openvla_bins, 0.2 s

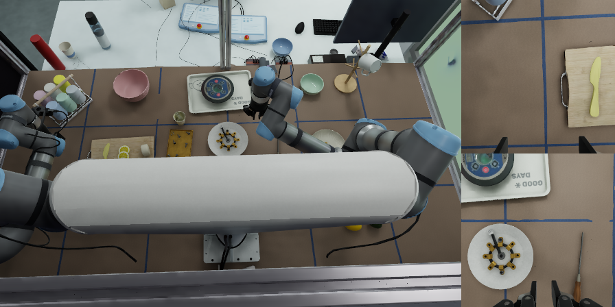R 121 -172 1331, -1 37 93, 100 -3 2, 23. L -820 -33 1323, -3 49 87, 100 1 2, 88. Camera 1438, 1 -37 -93

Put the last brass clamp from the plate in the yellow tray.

127 128 129 128 129 127 66 128 128 128 128 128 128 255
